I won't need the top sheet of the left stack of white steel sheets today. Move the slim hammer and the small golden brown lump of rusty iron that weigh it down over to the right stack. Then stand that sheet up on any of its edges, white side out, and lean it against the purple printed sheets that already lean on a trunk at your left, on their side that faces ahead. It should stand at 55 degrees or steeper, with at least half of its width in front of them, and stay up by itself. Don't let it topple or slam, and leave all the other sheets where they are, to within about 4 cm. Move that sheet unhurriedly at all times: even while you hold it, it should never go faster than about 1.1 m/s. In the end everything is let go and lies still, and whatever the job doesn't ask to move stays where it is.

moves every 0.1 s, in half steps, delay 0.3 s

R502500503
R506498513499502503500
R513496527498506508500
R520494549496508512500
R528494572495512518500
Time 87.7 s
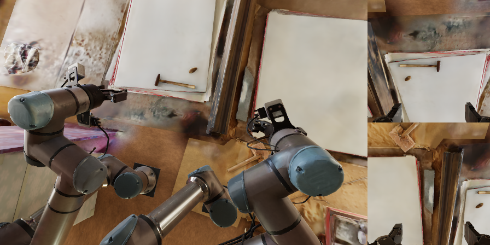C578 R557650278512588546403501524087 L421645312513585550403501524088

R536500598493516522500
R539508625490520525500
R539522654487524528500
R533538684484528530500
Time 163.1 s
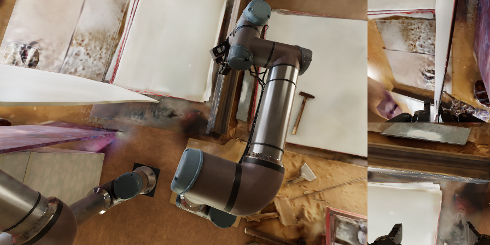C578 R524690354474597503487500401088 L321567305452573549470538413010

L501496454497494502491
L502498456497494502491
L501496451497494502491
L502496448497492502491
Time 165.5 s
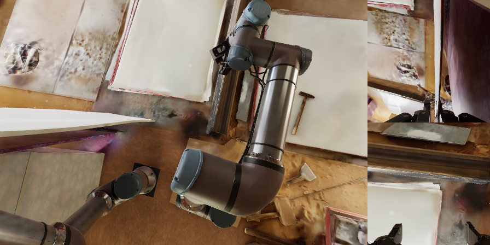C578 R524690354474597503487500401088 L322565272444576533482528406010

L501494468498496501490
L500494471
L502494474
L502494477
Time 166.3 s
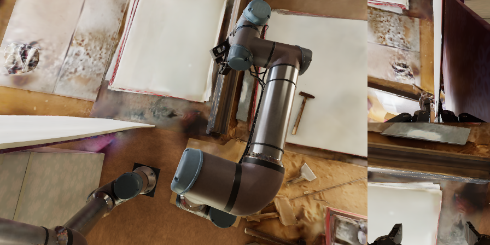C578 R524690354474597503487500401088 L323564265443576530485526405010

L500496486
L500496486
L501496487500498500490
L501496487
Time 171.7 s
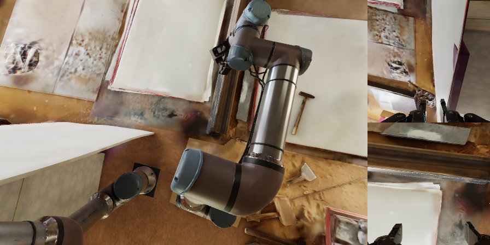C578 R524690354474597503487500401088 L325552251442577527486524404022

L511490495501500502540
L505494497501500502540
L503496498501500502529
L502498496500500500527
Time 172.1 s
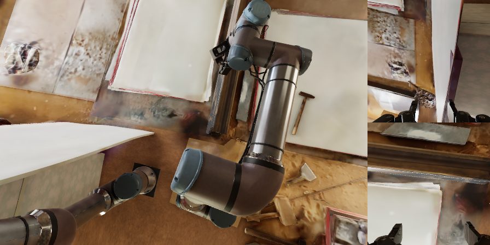C578 R524690354474597503487500401088 L330548250442577527486524404052

L501498497500500500524
L501500497500500500513
L500500500
hold
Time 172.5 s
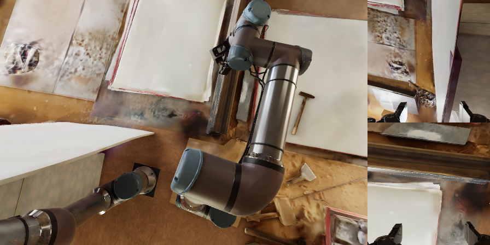C578 R524690354474597503487500401088 L330547249442576527486524404081

hold
hold
hold
hold
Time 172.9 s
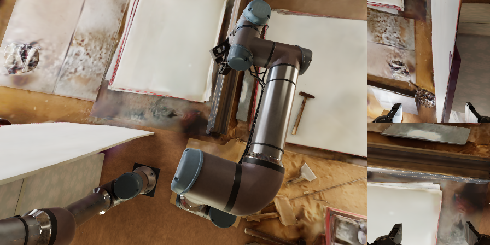C578 R524690354474597503487500401088 L330547249442577527486524404088

hold
hold
hold
hold
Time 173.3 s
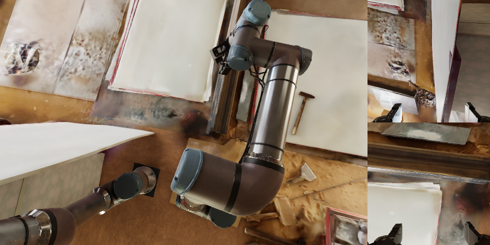C578 R524690354474597503487500401088 L330547249442577527486524404088

hold
hold
hold
hold
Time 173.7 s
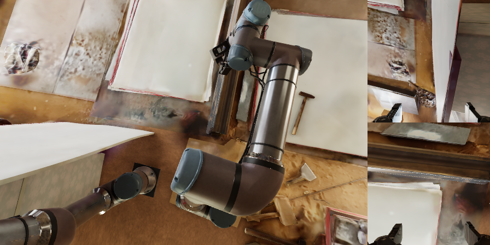C578 R524690354474597503487500401088 L330547249442576527486524404088

hold
hold
hold
hold
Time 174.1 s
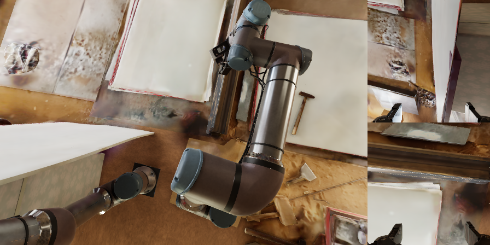C578 R524690354474597503487500401088 L330547249442576527486524404088

done
